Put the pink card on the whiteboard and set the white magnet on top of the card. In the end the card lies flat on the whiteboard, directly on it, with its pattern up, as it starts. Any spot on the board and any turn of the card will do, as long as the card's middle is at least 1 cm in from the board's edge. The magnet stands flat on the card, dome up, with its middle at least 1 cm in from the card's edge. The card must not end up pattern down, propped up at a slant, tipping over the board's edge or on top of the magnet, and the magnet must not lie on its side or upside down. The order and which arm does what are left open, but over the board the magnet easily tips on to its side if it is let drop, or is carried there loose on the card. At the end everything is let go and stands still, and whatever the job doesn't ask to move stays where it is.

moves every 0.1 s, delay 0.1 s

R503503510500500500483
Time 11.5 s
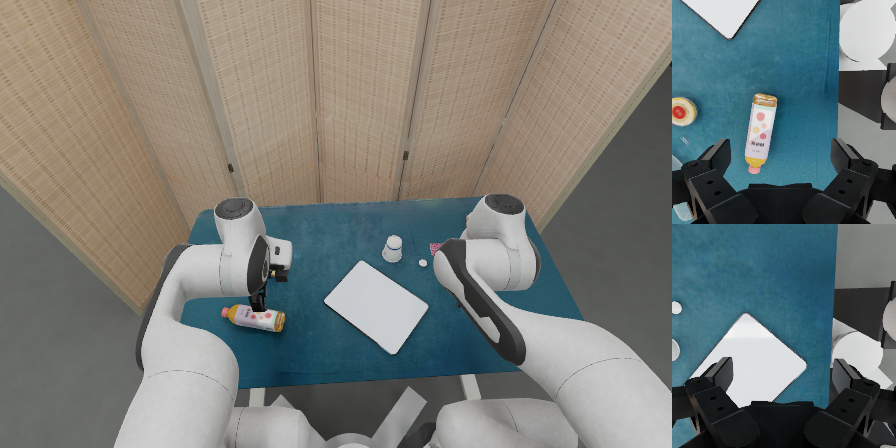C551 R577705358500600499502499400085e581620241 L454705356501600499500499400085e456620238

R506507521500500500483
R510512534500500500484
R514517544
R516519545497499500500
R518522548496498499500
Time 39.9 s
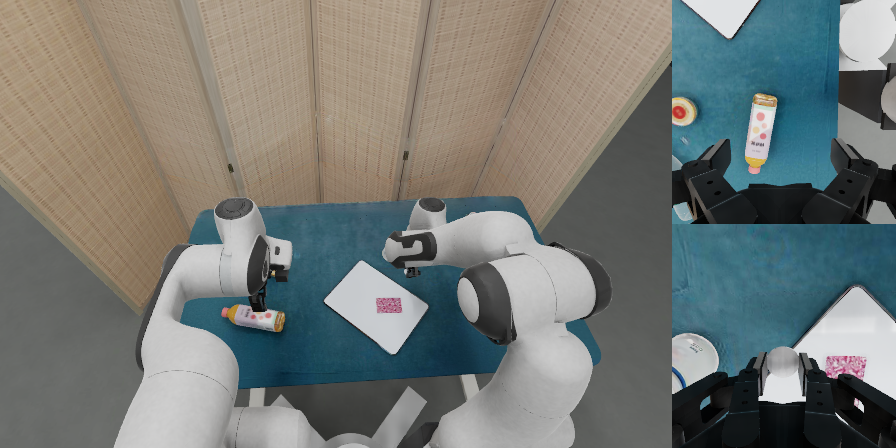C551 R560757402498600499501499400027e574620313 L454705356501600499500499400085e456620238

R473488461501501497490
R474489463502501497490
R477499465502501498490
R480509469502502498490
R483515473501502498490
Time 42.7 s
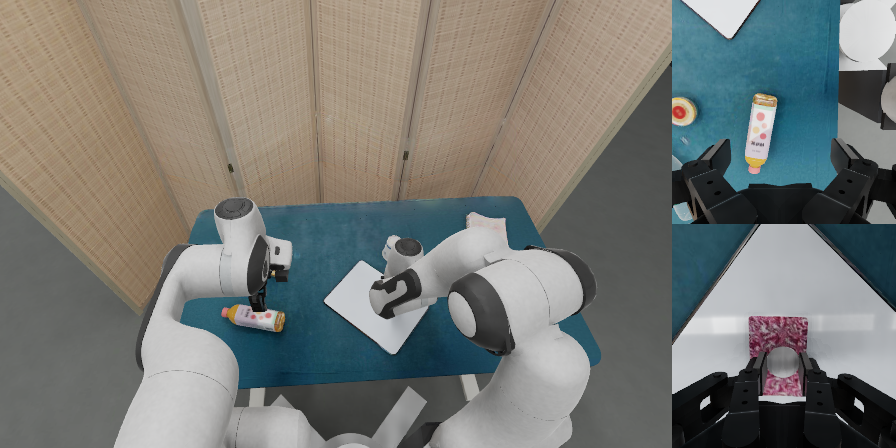C551 R545771381499600500500500400027e569620312 L454705356501600499500499400085e456620238

R499501504
R500501502
R501501502
hold
hold
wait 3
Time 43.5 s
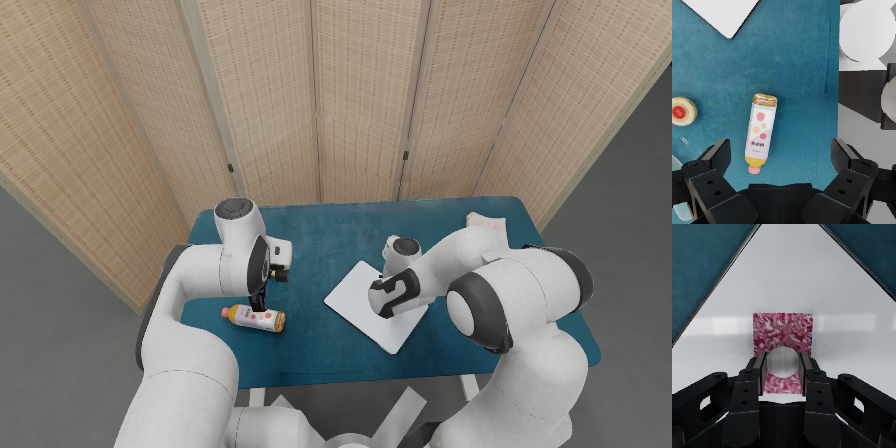C551 R544771382499600501500501400027e568621313 L454705356501600499500499400085e456620238

hold
hold
hold
R502499499
hold
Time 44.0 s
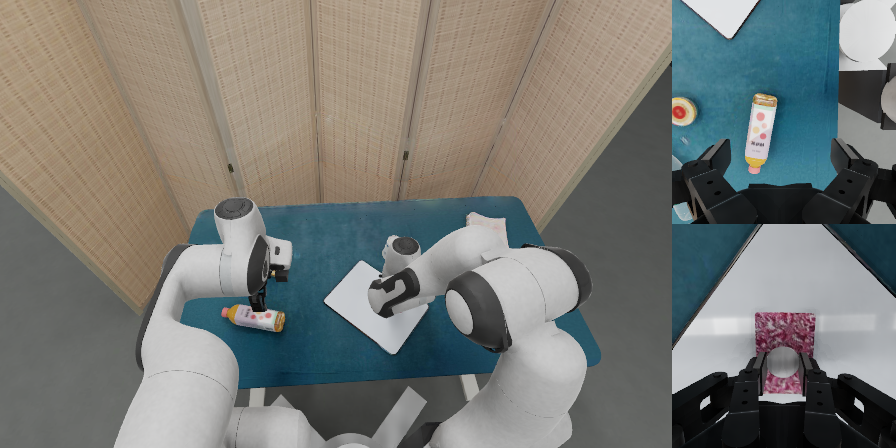C551 R544772382499600500499500400027e568621314 L454705356501600499500499400085e456620238

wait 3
R500501499
R499502499
R499504498
R499505498
R499505499
R499505499
R498504500
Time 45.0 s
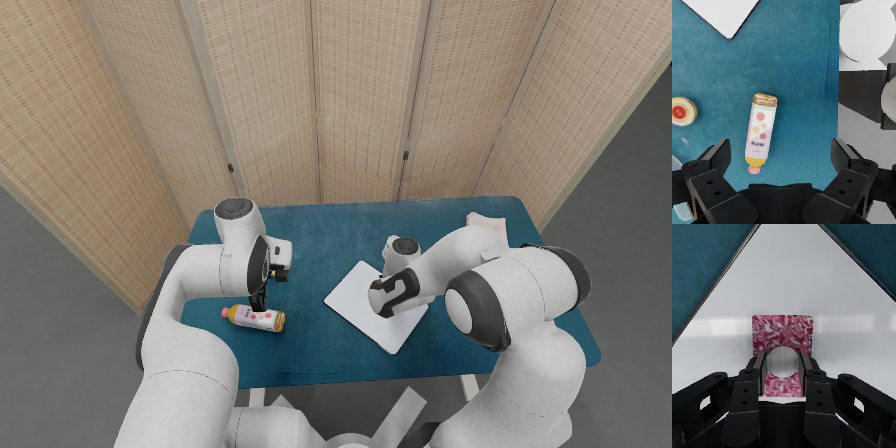C551 R545773381500600499499499400027e568621314 L454705356501600499500499400085e456620238

R498503501
R498502501501500500529
R498501502501500500529
R498501502501500500529
R498501502501500500521
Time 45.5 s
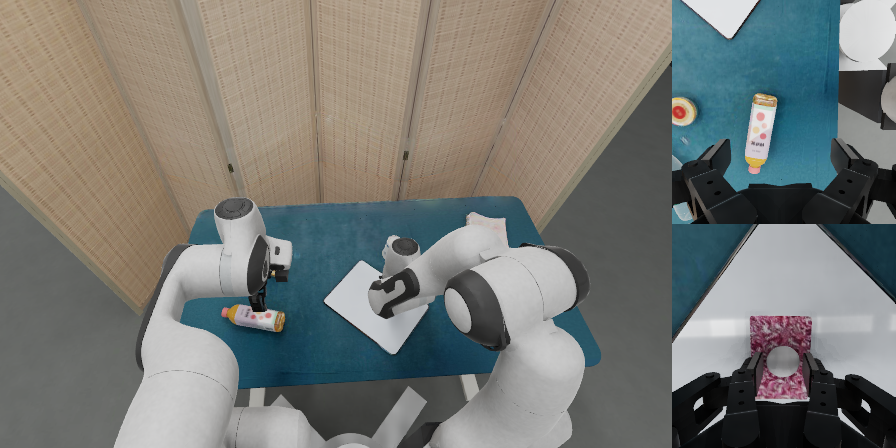C551 R545773381500600499499499400047e568621314 L454705356501600499500499400085e456620238

R498501501501500500510
R498502501
R498502500
R498502500
R498502501
R499502501
R499502501
R499502501
R498495501
R498488500
R498473500
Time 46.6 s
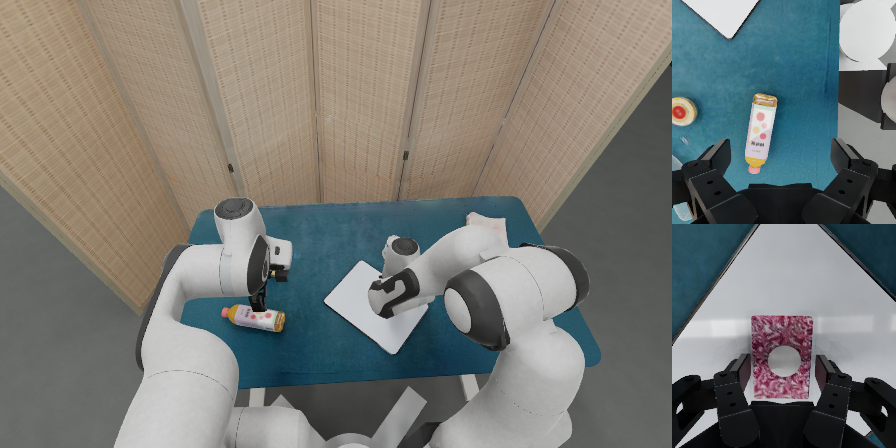C551 R545773382500600499499499400056e568621314 L454705356501600499500499400085e456620238

R499458499
R500442498
R500431496
R500443494
R500461492
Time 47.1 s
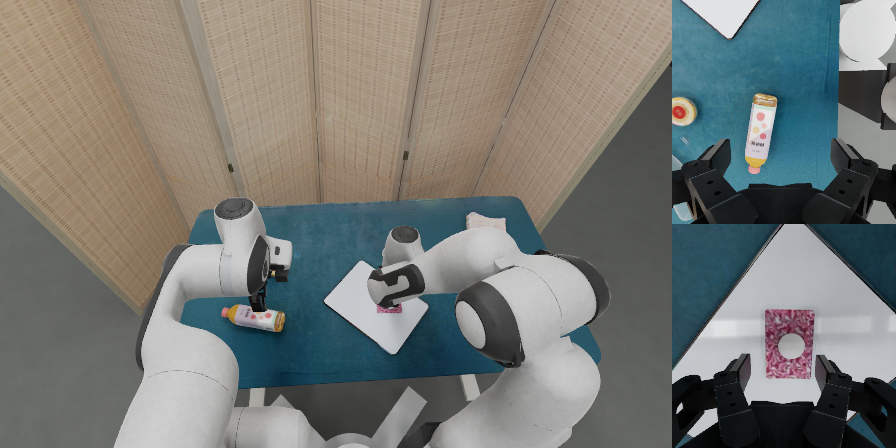C551 R544761384501600499499499400056e570618307 L454705356501600499500499400085e456620238

R500480490
R500494489
R500499488
R500499488
R499498489
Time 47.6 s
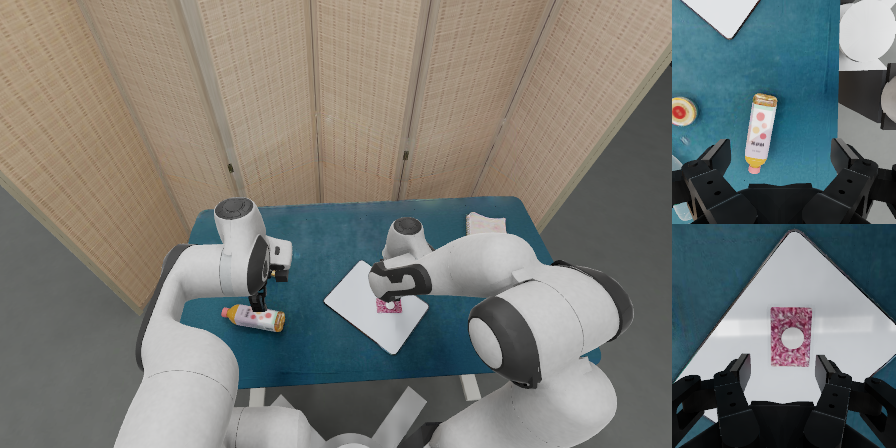C551 R545754384501600500499500400056e572615300 L454705356501600499500499400085e456620238

R499498490
R499498490
R499498490
R499498490
R499498490
R499497491
R499496493
R498495496
R498495498
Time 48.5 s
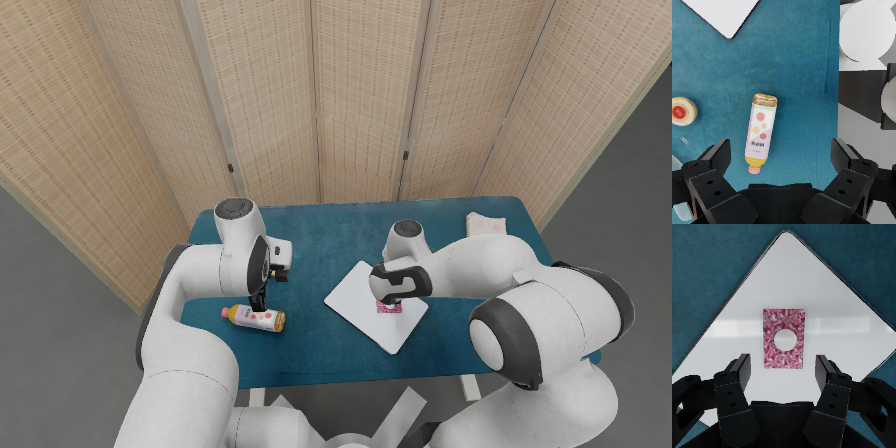C551 R545754382501600499499499400056e572615299 L454705356501600499500499400085e456620238

R498497500
R498499501
R499500501
hold
R499501501
R498500501
R498500502
R498500502
R498500502
R498500502
R498500502
R499500502
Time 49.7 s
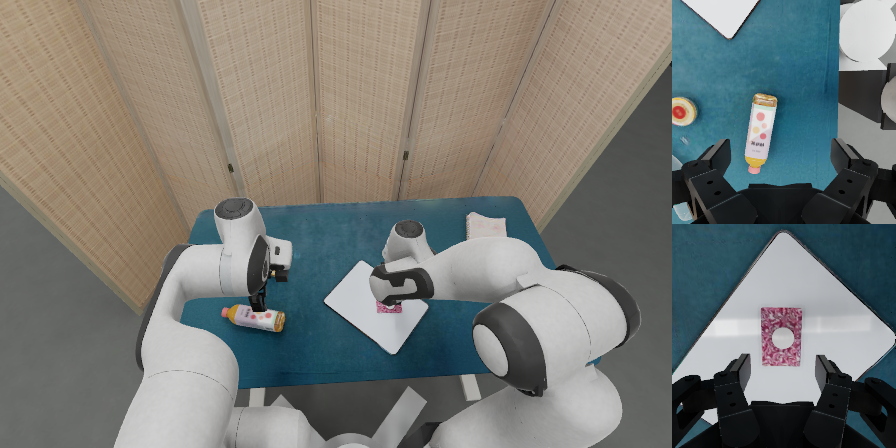C551 R545753381501600500499500400056e573614298 L454705356501600499500499400085e456620238

R499500502
hold
hold
hold
hold
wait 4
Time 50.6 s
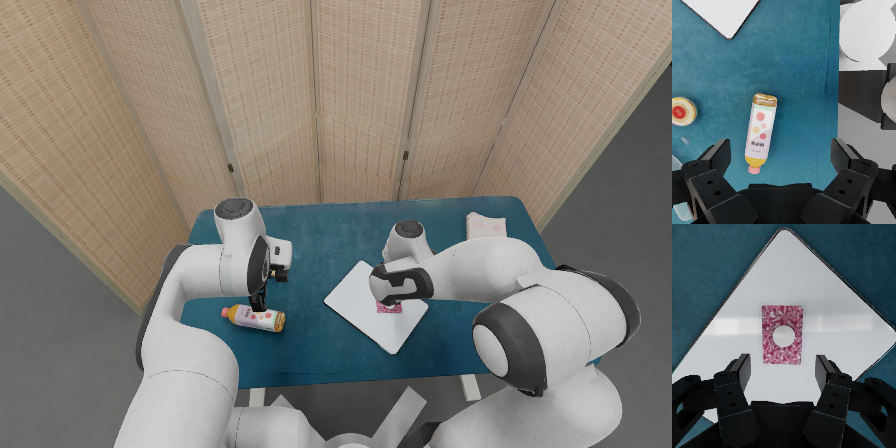C551 R544753381500600500499500400056e573614298 L454705356501600499500499400085e456620238

hold
hold
hold
hold
hold
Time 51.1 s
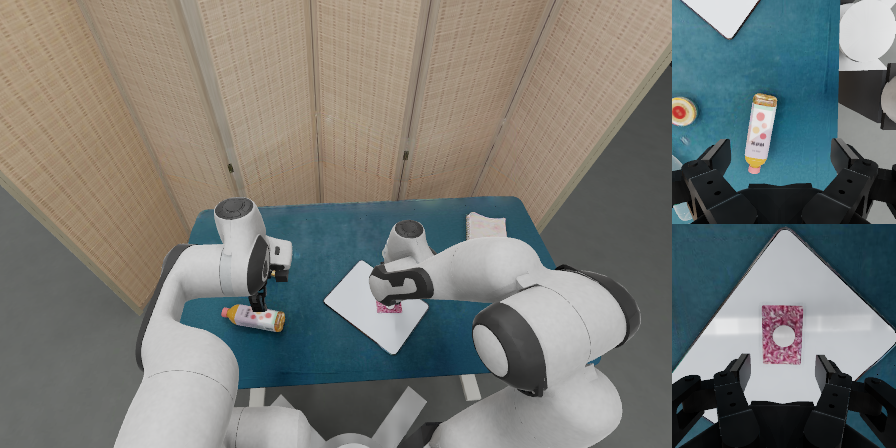C551 R544753381500600500499500400056e573614298 L454705356501600499500499400085e456620238

done
